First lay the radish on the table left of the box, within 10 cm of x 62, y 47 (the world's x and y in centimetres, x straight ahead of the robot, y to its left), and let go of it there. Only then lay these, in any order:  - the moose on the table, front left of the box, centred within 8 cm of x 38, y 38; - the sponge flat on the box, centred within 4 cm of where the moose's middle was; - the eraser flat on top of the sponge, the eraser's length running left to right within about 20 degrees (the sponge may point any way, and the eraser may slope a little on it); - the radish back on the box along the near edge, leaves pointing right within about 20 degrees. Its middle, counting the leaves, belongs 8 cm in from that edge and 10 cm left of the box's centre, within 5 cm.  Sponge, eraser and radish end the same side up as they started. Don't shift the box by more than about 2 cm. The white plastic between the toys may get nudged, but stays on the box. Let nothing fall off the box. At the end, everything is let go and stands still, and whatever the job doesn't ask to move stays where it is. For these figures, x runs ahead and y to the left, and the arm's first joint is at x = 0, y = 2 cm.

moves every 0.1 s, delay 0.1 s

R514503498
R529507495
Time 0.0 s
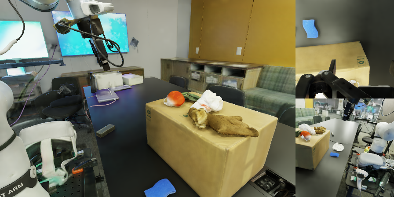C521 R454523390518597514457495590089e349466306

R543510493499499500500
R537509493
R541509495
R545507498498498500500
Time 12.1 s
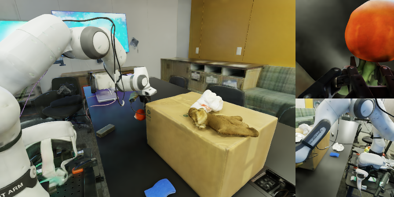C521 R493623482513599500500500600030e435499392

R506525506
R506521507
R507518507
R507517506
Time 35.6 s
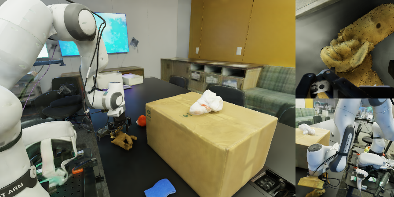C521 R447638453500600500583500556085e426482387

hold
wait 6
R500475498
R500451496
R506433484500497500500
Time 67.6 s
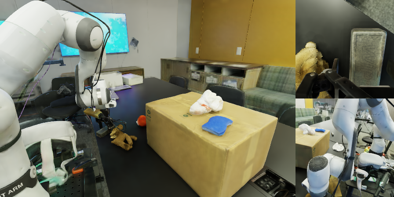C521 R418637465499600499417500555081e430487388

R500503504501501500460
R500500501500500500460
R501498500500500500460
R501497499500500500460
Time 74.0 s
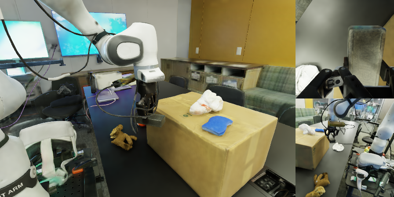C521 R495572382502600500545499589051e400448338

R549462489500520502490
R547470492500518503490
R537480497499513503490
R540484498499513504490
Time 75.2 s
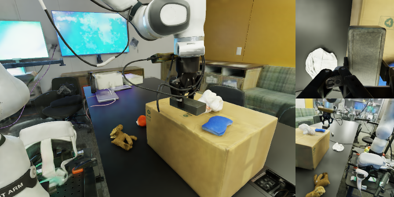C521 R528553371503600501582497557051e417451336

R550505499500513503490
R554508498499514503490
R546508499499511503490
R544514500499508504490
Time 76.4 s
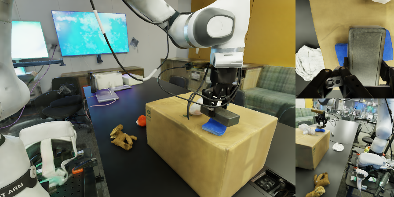C521 R554562367501600501592498539051e441462336

R509511505
R509512505
R510513505
R510514506
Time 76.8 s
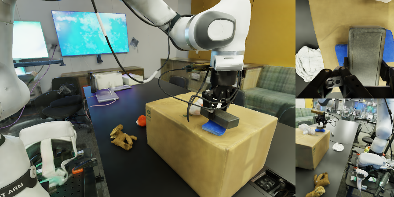C521 R554564367500600501592499539051e442462336

R510512506
R510510506
R510507506
R509506506
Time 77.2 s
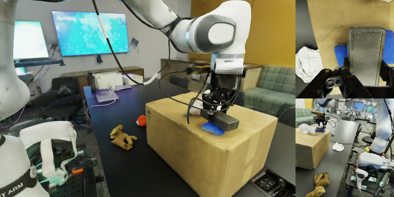C521 R554566367500600501592500539051e443463337

R509505506
R509505506
R509505505
R508504504
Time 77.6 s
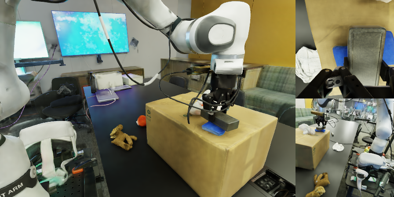C521 R555566367500600500592500539051e444463337

R505503501
R502501500
hold
R498500499
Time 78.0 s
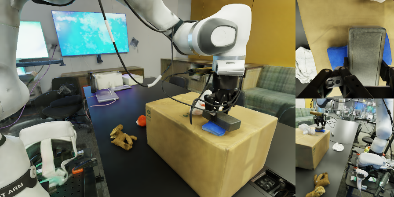C521 R557567368501600500592499538051e446465338

R497500499
R497500499
R497500499
R497500499
R497500499
R497500499
R498499499
R498499499
R498499499
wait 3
R499499500500500500538
R499499500500500500538
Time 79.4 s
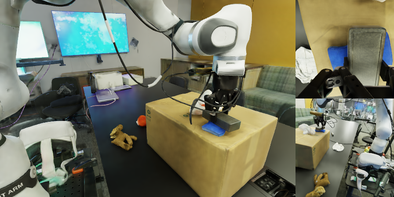C521 R557568368500600500592500538051e446465338

R499499500500500500538
R500499500500500500530
R500499500500500500522
R500499500500500500513
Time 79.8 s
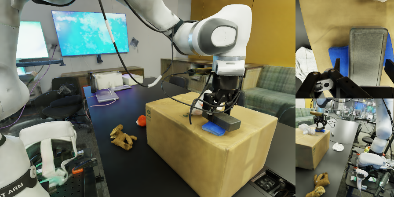C521 R556568368500600500592500538076e446465338

R501498500
R501498500
R501498500
R501499501
R500499501
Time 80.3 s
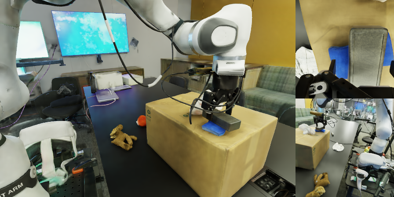C521 R556567368500600500592500538089e446465338

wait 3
R500486501
R500472501
R494458517500498499500
R488450533500497499500
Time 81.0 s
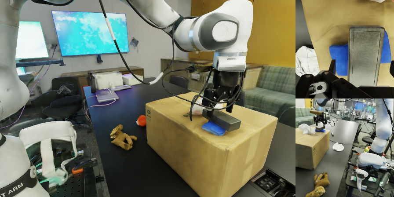C521 R557565368499600499592501538089e445465337

R483459545500494499500
R481472549500493500500
R481484547500492500500
R487494533500494500500
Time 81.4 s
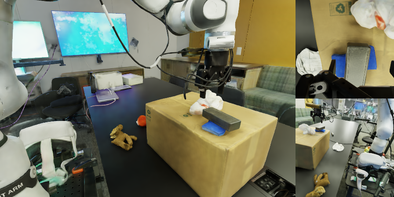C521 R553551379501600499590500543089e440461340

R489497532499494500500
R488498533499493500500
R486497539499492499500
R489498534499493499500
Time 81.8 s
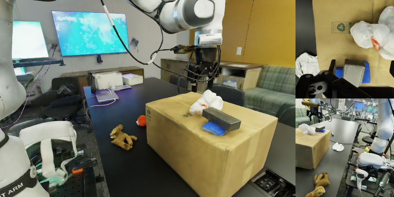C521 R547548391501600498586500551089e438461343

R487499535499493499500
R486500536499492500500
R485500540499491500500
R488501533500493500500
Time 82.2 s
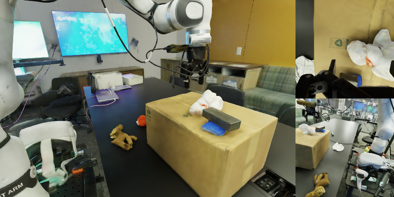C521 R542547403502600497581500558089e437461346

R488504535500492499500
R488507536500492499500
R487508541500491499500
R490508536500492499500
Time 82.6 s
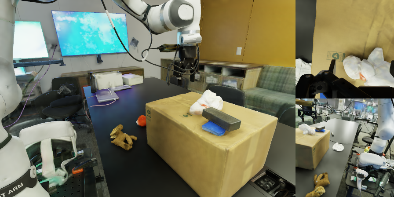C521 R537547413502600496576501565089e436461349

R491511538500492499500
R491513539500492499500
R489515544500491499500
R492514538501493499500
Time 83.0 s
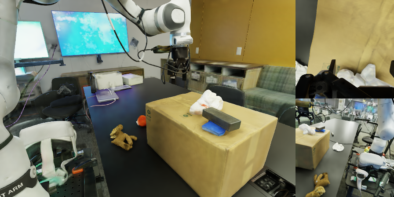C521 R531548423503600495570501572089e436462352

R492515539501493499500
R492517540501492499500
R490519544501491498500
R493517539502492499500
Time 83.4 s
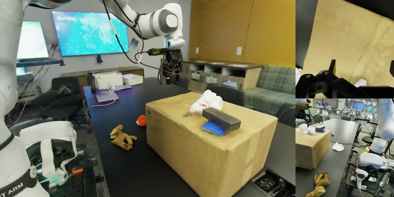C521 R525551433504600494564502577089e436464356

R492520540502492498500
R492522540502492498500
R490525543502491498500
R492522538502492499500
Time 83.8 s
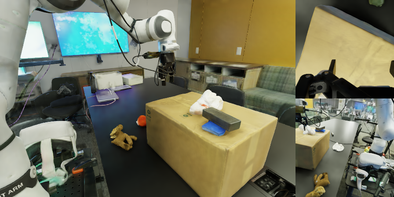C521 R520555443505600494557502582089e437466360

R491524538502492499500
R491527539502492498500
R489530542502490498500
R492527536503492499500
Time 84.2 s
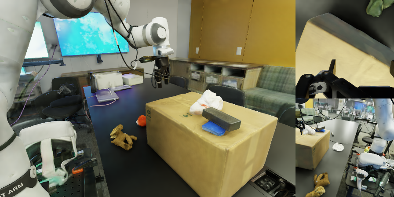C521 R516560451506600493551503586089e438469363

R491529536503492499500
R491531535503491499500
R489535538502490499500
R491530533502491499500
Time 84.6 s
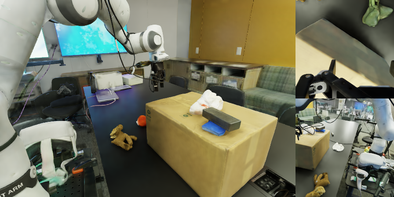C521 R510568460508599493543502590089e439473368

R490533533503490499500
R490536532503490499500
R488540533503489499500
R491535528502490499500
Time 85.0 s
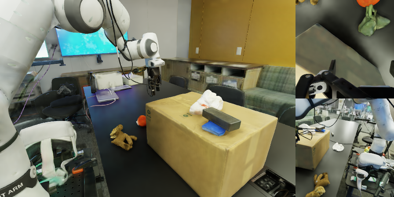C521 R505577468510599494535502594089e439477373

R491537527502489500500
R491539527503489500500
R490544528503488499500
R492538524503489499500
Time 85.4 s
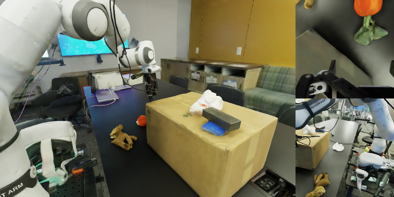C521 R501586474511599494527502596089e440482377

R492541522502489499500
R493542521502488499500
R492545521502488499500
R494540519503490499500
